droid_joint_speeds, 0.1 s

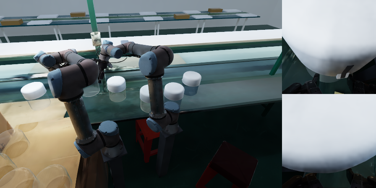R joints 108 -79 89 -99 -65 113, 458 179 275, -15 39 -91, 98 -3 -17, 61. L joints 105 -83 90 -80 -120 -70, 453 352 287, -11 -54 -83, -99 2 12, 60. Camera -662 319 969, 72 -33 -61, -41 -91 0

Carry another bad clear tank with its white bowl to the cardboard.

[0.08, 0.10, -0.06, -0.08, 0.00, 0.07, 0.32, 0.09, 0.10, -0.06, 0.03, 0.01, 0.10, 0.31]
